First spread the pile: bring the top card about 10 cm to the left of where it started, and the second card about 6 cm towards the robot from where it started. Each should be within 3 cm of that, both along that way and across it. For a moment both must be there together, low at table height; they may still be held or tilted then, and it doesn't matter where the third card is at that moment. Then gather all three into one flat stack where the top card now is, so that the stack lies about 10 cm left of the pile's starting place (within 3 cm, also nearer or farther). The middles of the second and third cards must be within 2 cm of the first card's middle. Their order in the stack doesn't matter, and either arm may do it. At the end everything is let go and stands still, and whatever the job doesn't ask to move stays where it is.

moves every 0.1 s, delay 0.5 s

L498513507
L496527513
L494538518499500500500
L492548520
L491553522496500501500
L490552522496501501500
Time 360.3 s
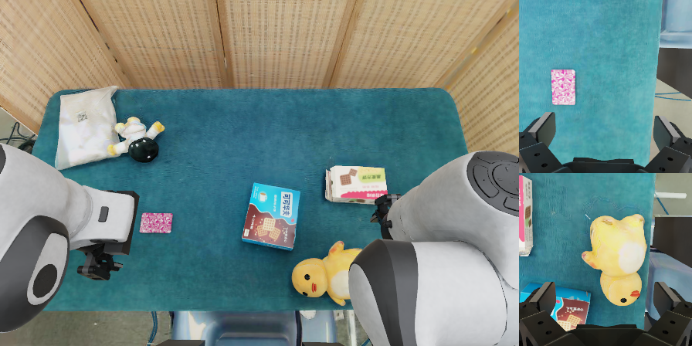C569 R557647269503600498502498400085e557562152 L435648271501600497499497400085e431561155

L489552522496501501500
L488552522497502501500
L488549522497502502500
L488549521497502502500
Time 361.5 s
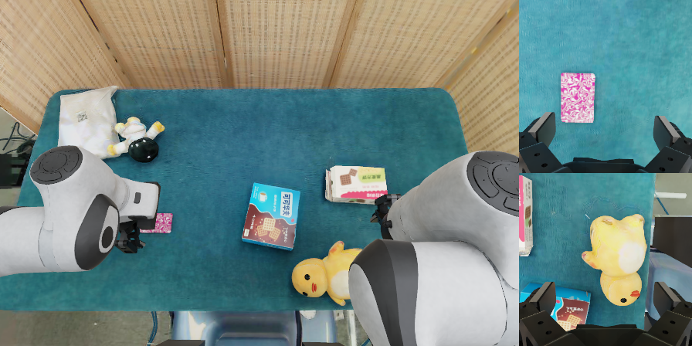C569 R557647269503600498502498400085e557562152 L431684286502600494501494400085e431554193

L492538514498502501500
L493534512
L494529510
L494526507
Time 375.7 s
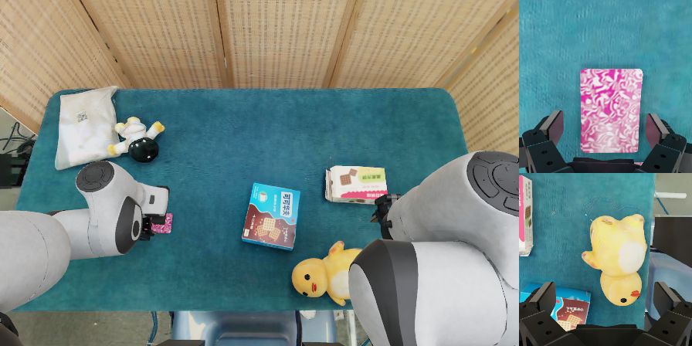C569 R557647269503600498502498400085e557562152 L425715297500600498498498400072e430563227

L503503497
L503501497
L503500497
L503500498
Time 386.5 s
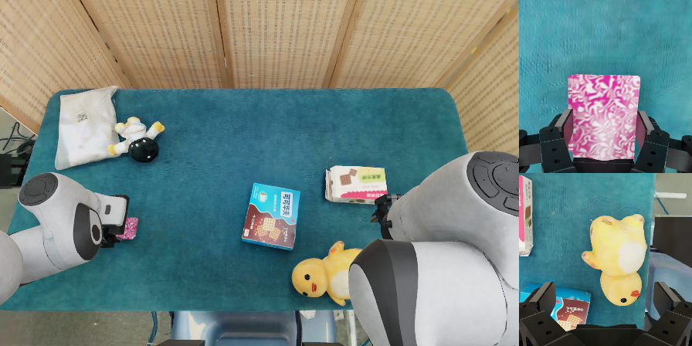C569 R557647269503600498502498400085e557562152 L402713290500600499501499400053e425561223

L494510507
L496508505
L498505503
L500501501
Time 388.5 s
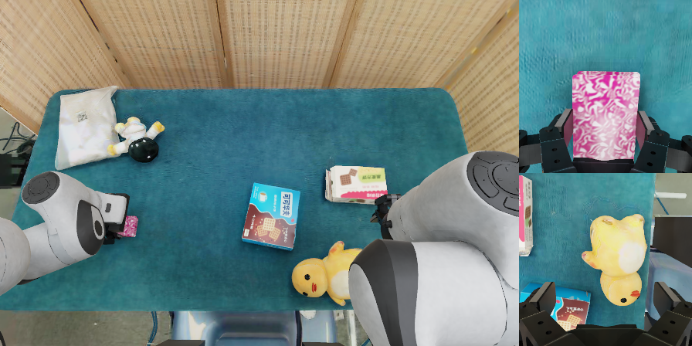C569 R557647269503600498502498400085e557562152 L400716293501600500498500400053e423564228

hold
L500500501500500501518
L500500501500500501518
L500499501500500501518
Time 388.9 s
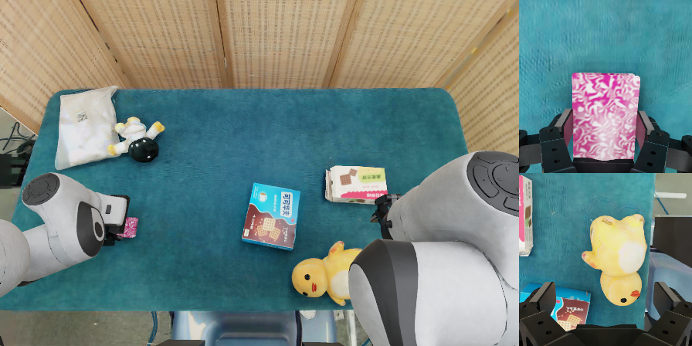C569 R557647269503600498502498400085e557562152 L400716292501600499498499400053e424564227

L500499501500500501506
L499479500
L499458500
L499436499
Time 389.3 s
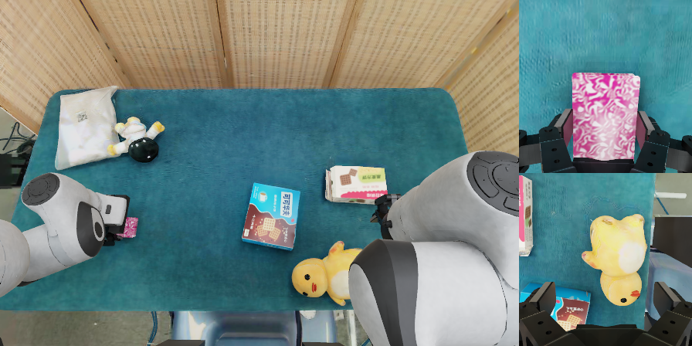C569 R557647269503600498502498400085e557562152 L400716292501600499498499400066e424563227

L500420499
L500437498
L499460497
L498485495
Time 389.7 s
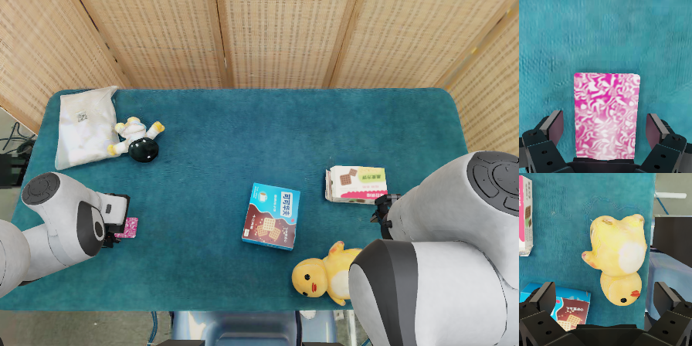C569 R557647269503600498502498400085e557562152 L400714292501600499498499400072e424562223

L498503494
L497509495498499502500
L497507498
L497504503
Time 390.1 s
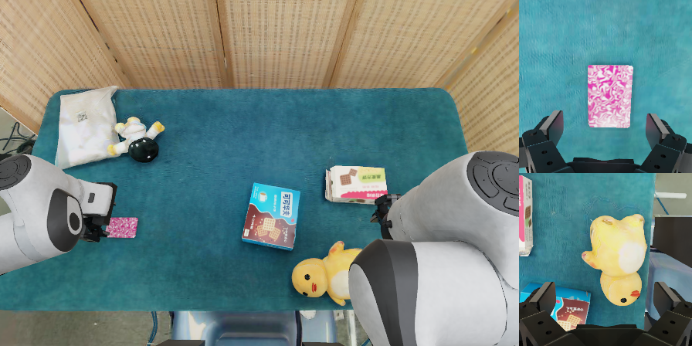C569 R557647269503600498502498400085e557562152 L401693294502600501497501400072e426556210

L497501505
L497499506
L497499506
L498499505
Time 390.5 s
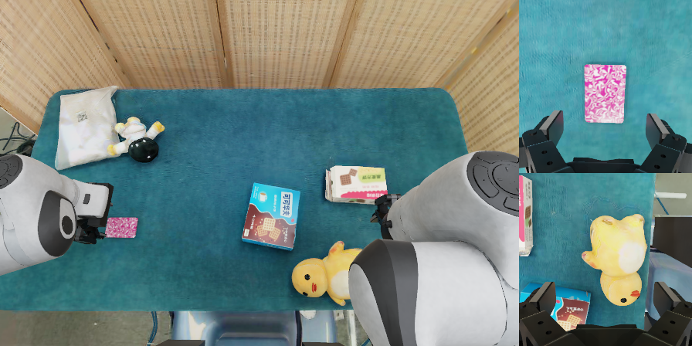C569 R557647269503600498502498400085e557562152 L401693291501600500498500400072e426555205

L498499503
hold
hold
hold
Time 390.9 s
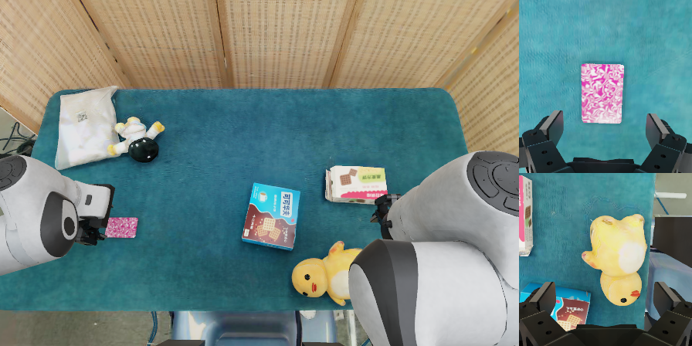C569 R557647269503600498502498400085e557562152 L401694291500600499498499400072e426556206

hold
hold
hold
hold
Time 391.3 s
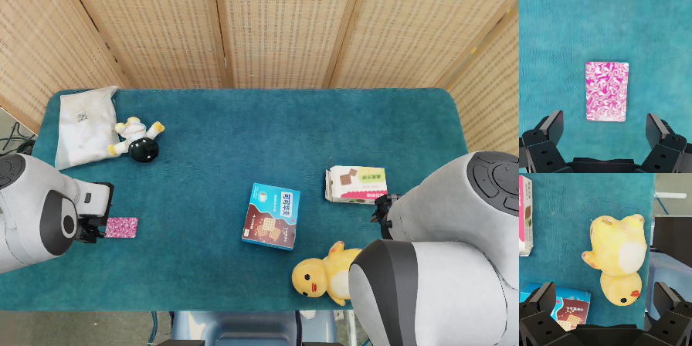C569 R557647269503600498502498400085e557562152 L400694292500600500498500400072e426556207

hold
hold
hold
hold
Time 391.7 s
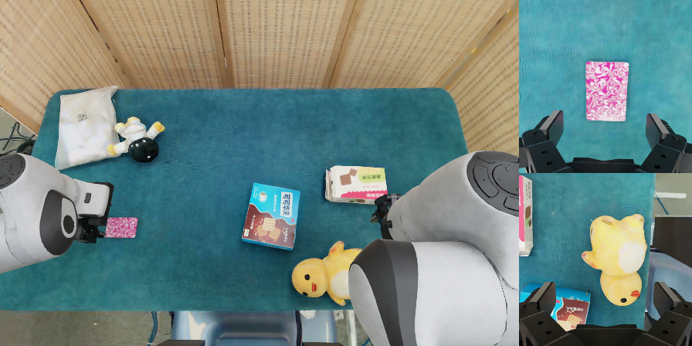C569 R557647269503600498502498400085e557562152 L400694292500600500498500400072e426556207

hold
hold
hold
hold
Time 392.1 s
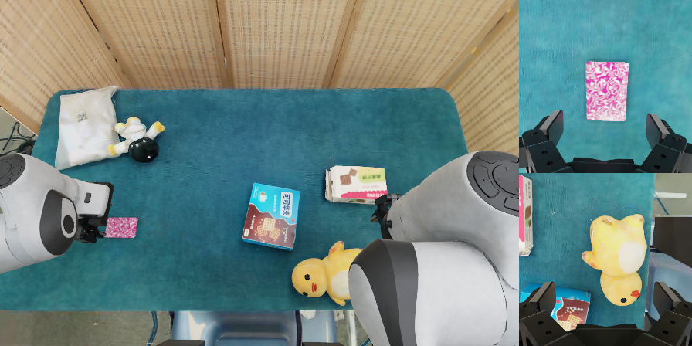C569 R557647269503600498502498400085e557562152 L400694292500600500498500400072e426556207

done
